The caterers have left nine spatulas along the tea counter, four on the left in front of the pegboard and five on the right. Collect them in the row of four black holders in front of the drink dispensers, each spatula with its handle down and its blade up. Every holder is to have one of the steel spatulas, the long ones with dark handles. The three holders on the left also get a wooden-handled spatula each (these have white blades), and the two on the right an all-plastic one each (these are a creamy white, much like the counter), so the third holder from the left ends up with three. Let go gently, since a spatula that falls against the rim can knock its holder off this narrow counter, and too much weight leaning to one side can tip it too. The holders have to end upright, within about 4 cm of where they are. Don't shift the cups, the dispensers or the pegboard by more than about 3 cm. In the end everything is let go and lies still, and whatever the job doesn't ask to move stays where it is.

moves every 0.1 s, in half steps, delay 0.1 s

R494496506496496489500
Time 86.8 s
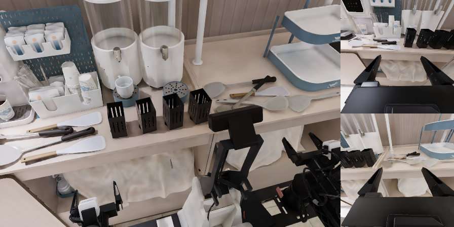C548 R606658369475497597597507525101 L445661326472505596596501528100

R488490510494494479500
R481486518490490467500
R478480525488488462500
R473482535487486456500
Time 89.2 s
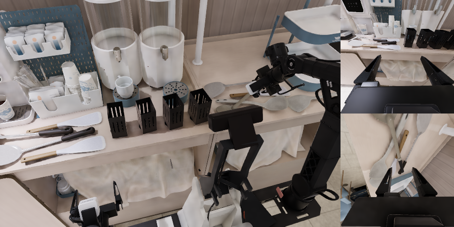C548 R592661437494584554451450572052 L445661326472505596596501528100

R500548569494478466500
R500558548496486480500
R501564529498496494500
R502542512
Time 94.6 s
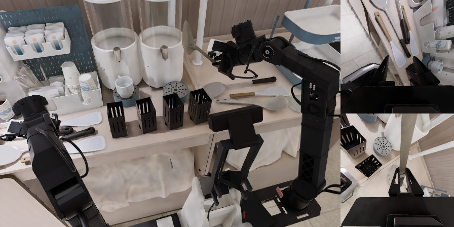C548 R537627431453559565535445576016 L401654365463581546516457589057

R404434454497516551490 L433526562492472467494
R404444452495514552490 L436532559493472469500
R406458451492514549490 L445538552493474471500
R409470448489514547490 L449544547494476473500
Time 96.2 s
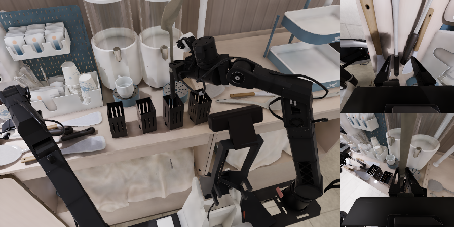C548 R500614411439533572577500564016 L381677384491597523467476591049

R502494499
hold
hold
hold
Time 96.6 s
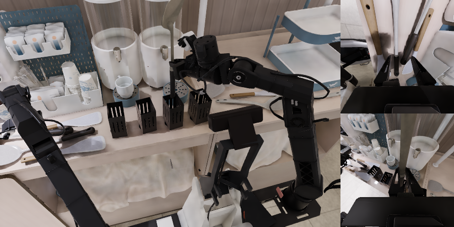C548 R501613411439532573577500564016 L381677384491597523467476591049

R501514504 L502510501498498499500
R502528508499500502490 L506520500494498495500
R505544511495500504490 L508528500492498494495
R508556514490500503490 L508536500490496495495
R507562517484500501490 L507536502493498496494
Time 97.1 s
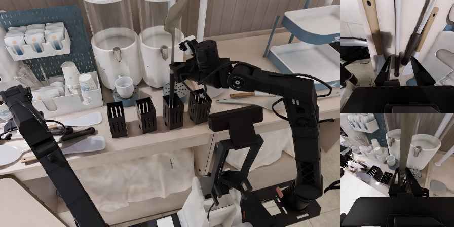C548 R501618412438531572577504564016 L382679384492598519465479591046

R506560519481500500490 L507534502494500495500
R505562524479498500490 L502534501495498497495
R504572526475498501490 L501534502
R505576530473498500490 L501530504
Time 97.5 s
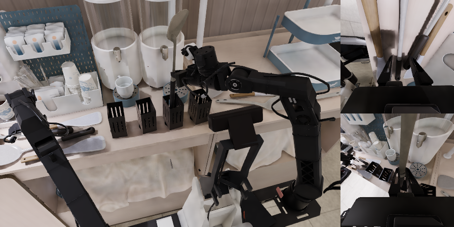C548 R502629415436539566576515564016 L383685384493599516463483591040

R505576530475498499490 L501528502
R506570525477498501490 L499524502
R505566524480498502490 L501522502
R504558520482498501490 L499518502
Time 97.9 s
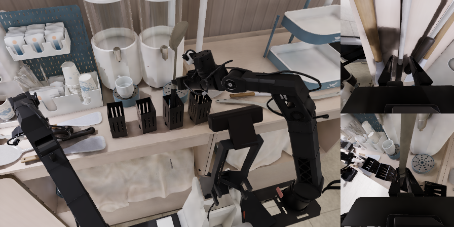C548 R502642420434548558574527562016 L383689385494599515463483591039

R504554520482498501490 L501516502
R503548516485496500490 L501512502
R503544516488498502490 L500512500
R502538512488498502490 L500508500499500498493
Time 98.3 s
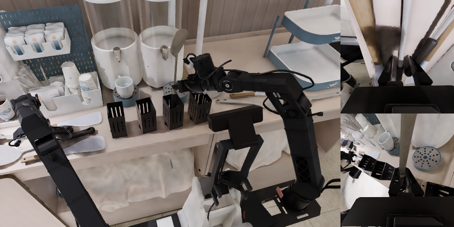C548 R503651423432553551572535560016 L383691385494599515463484591039

R503534510490498501490 L498506501499500498493
R502526508494498500490 L498504501500500500464
R502522506496498499490 L500506500500500500467
R501514504 L502504499499500498482
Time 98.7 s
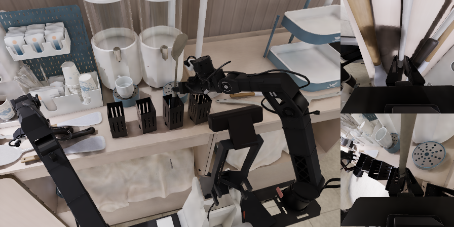C548 R503656424431555547571540559016 L383692385494599515463484591016

R501508502 L500506500499500498488
R501504502 L500504500500500500488
R500504500 L500504500500500500488
R500504500
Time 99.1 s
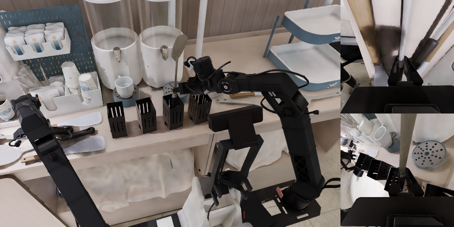C548 R503657425430555546571540559016 L383692385494599515463484591013

R500504500
R501504502
R501504502
hold
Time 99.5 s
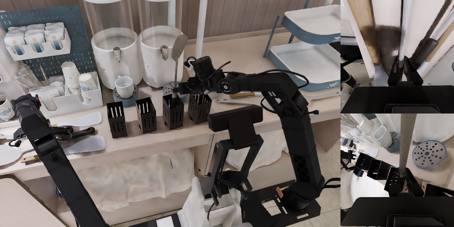C548 R503657425430555546570540558016 L383692385494599515463483591013

hold
hold
R500500500500500500514 L500484500
R500502500500500500507 L500466500
R500502500500500500515 L503432503504504505490
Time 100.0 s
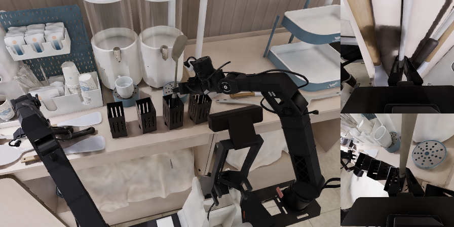C548 R503657425430555546570540559021 L383692385495599514463485592013

R501504498498500499509 L502404508510508512490
R519488486498500499506 L510380520516522524490
R536474474 L521374527517532535490
R562464477504496493500 L534378529517538537490
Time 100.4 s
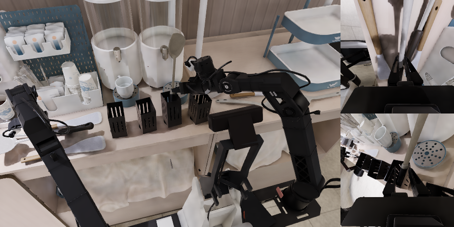C548 R505655423430555546570540559033 L384678386488598518473480594013

R579470486509492483500 L535388527515538537490
R593492511512488469500 L536398522513536536490
R596506527515484460500 L539402524515538535490
R595516544516484457500 L541404523515538535490
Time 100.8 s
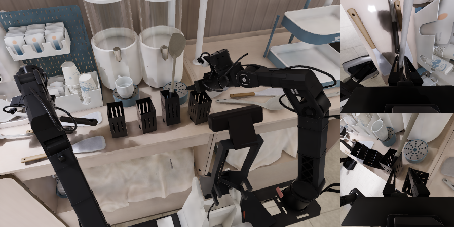C548 R518650421434560545570528566033 L390661391474592529501470596013

R592516547516484457500 L542404521515536535490
R589516552514482458506 L544408522517536537490
R588522555514482458506 L547410523517538537490
R589524559512482459506 L552414520515538535490
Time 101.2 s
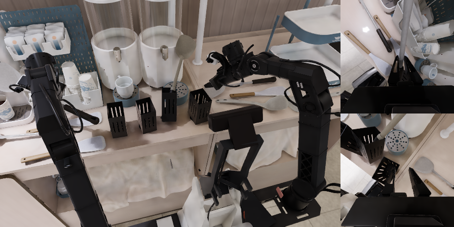C548 R538653431450574546562493579036 L398645397463581546538468587013

R590524556512482457500 L553416522517536535490
R589524559512482457505 L559418522517536537490
R587524559512480457500 L563420523517536537490
R588526561510480457505 L572424524519536534490
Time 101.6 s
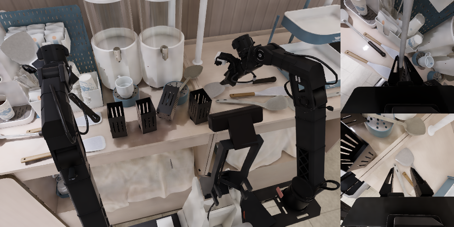C548 R556657443467582548542467585043 L409633402460567562567475570013

R588526561510480457500 L575428525519536534490
R586526564510480457500 L583436525519536534490
R584528564508480458500 L587442526519536534490
R582534563506480458500 L594450526519536534490
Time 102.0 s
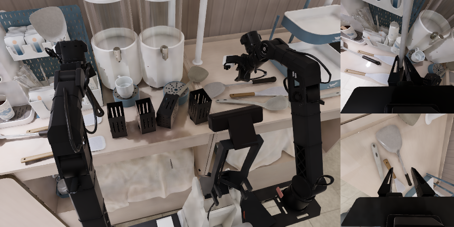C548 R573661455486585551514450586046 L423623409464552578587488548013

R580538563506480456500 L594454528518534532490
R567546557501484462500 L587462524517532528490
R556554552499486469500 L577466518518528524490
R531560534495492483500 L562470510516522518490
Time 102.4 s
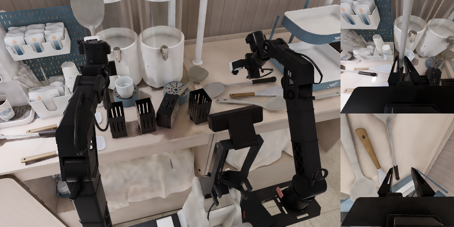C548 R588668467502584554487447584046 L441619415475539589597505525013

R512564519493500496500 L552470507513518515490
R500540508494500500500 L527472500511510509490
R501518502 L511474495509502503490
R500506500 L500476494506500500490
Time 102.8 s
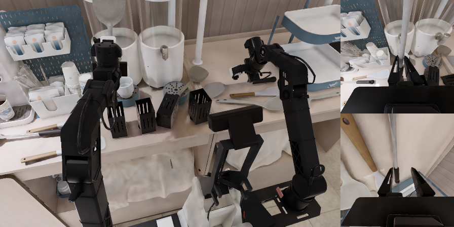C548 R591677471506586551483450585046 L449619418481533592598512516013

L500472494506500500490
L500472494506500500490
L500476494
L500480494
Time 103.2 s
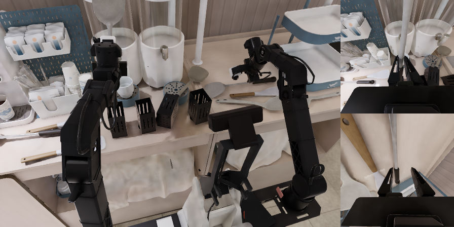C548 R591677471506586551483450585046 L449618417481532593598512516013

L501486496
L499494498
hold
hold
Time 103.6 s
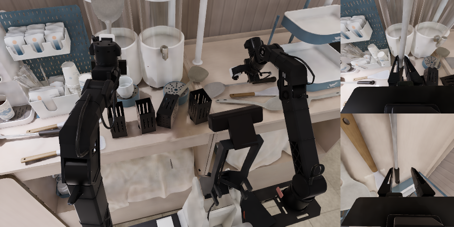C548 R591677471506586551483451585046 L449616417481530593598512516013

hold
R500512500498500499500 L503514495499500504490
R500522500 L506528492499500509490
R501532502495498497495 L507546489495500510490
R501536502493498498495 L508554491494500508490
R499536504496500499494 L505562494494500506490
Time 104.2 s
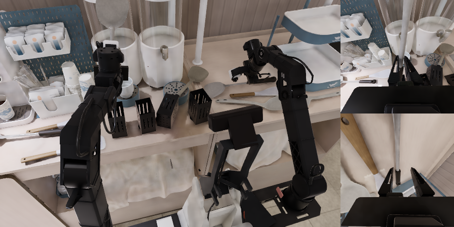C548 R591681471506587549482452586044 L449621415479531593597518516013

R502534506496500499500 L502566499493498504490
R500530506 L500574500490498503490
R502530508 L501580502489498504490
R500522508 L501582502487498506490
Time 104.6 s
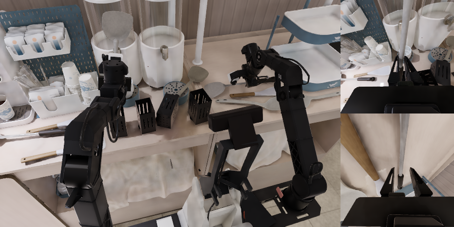C548 R591687472506588547482455587039 L450633415477534591596521516013

R500520508 L503578503489498505490
R500520506 L503568503490498503490
R499518504 L502562501490498503490
R501512504 L501552502493498504490
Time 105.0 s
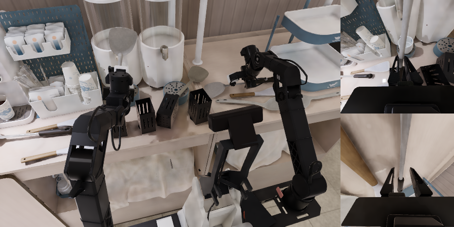C548 R591690474506588547482454587039 L450647415475540588595525516013

R501510502 L501548502493498504490
R501508502500500500493 L501540502494498502490
R500504500500500500493 L502536499494500502490
R500504500500500500464 L500526500
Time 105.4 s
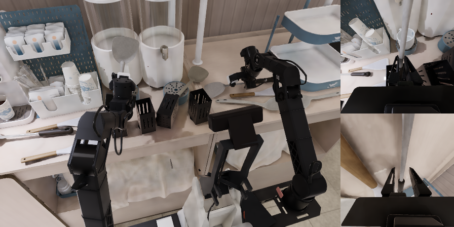C548 R591691474506588547482454587035 L450654415473543586595528516013

R500502500500500500467 L500520500
R500500500500500500482 L501514502
R500500500500500500490 L501510502
R500500500500500500490 L500506500
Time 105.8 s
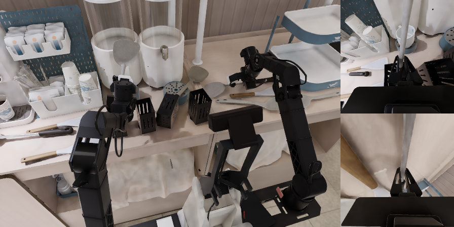C548 R591691474506588547482455587012 L450657415473543586595528515013

R500500500500500500490 L500506500
L500506500
L500504500
L500504500
L500504500
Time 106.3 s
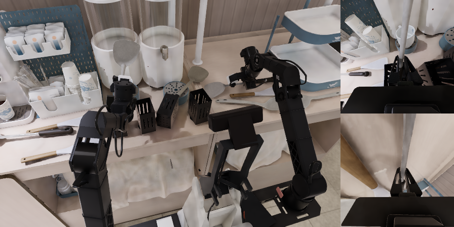C548 R591691474506588547482455587012 L450657415473543586595528516013

hold
L500502500498498501514
L500502500498498501507
hold
L499506498
L499504498
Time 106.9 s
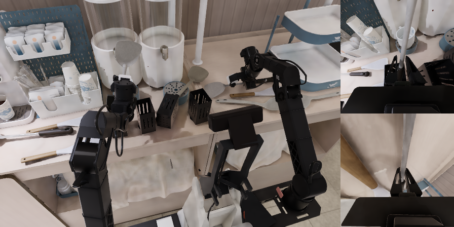C548 R591691474506588547482455587012 L450656416472543586595528516020

hold
hold
L500500500500500500510
L500502500500500500510
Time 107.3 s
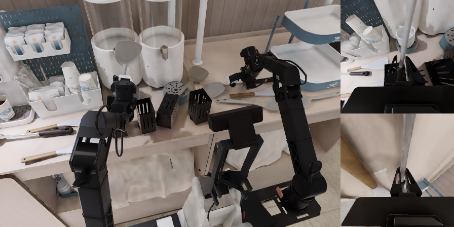C548 R591691474506588547482455587012 L450657415472543586594529516022

L500502500500500500506
hold
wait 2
L508488477
L513476454
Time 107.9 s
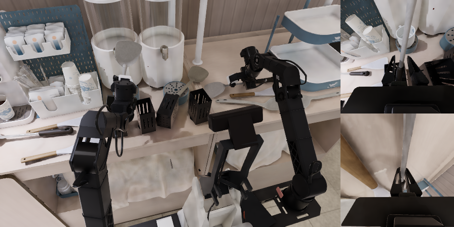C548 R591691474506588547482455587012 L450657415472544585594529516029

L538462447497506497500
L554456450494510494500
L579466486484518490516
L594472519479522486516
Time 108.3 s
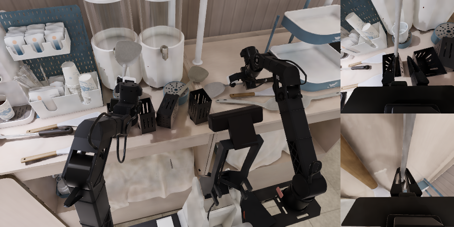C548 R591691474506588547482455587012 L458652406477549584596526511032

L601482542476524482523
L596492548474522485516
L590498550477520486523
L586502549479520486516
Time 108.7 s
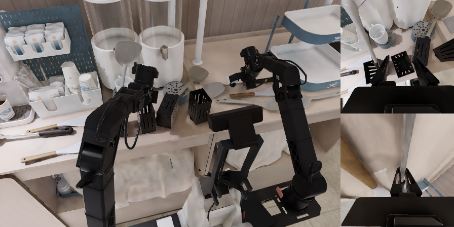C548 R591691474506588547482455587012 L477650413496565576598516492062

L579514545481520485517
L574522542481518487510
L561540536482514489505
L552554532483510493500
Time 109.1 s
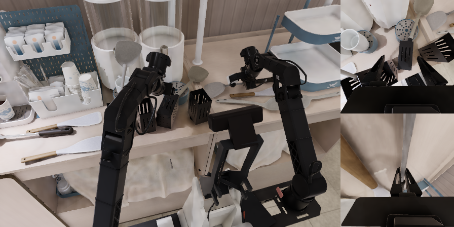C548 R591691474506588547482455587012 L492654421512575565597504478082

L528560523485506498500
L513560517490502501500
L504534507494500500500
L501508502
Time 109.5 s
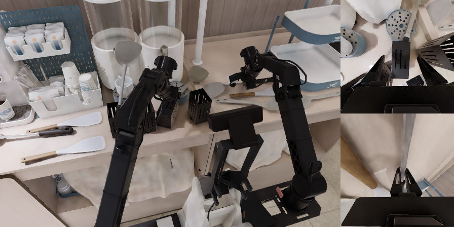C548 R591691474506588547482455587012 L497666425514581557597501475082

L500496500
L500494500
L502494499
L502494499
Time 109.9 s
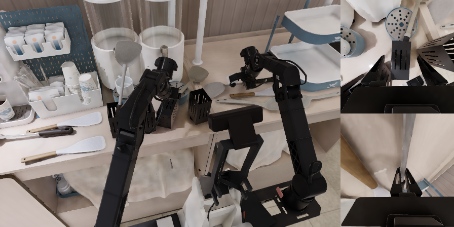C548 R591691474506588547482455587012 L497666425514581557597501475082

hold
hold
L505514511500498500495
L511532524500496500495
L511550522496496501494
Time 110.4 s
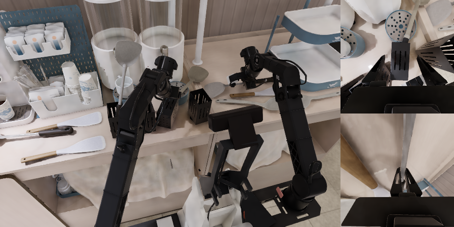C548 R591691474506588547482455587012 L498666426515580558597500475079

L507564510492498502500
L503552503493500504500
L499542498493500504500
L499530498495500504500
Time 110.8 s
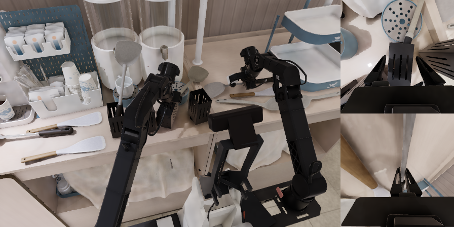C548 R591691474506588547482455587012 L499676428513583554597500477075

L499526498495500504500
L500518500497500503491
L500512500498500501491
L500504500500500500495
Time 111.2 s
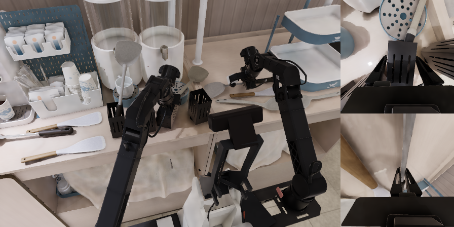C548 R591691474506588547482455587012 L499679428512584552597500477069

hold
hold
hold
L501498502500500500460
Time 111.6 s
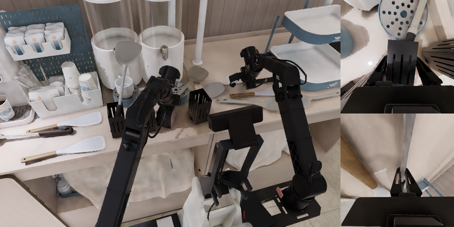C548 R591691474506588547482455587012 L499680428512585552597500477067

L501498502500500500460
L501500502500500500460
L500500500500500500460
L500500500500500500460
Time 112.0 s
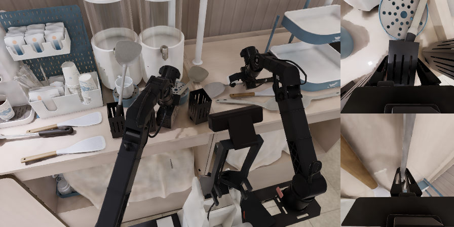C548 R591691474506588547482455587012 L499680428512585552597500477062

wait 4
L502496499506500500490
L504490501510500499490
L507482496516498497490
L508478493522498495490
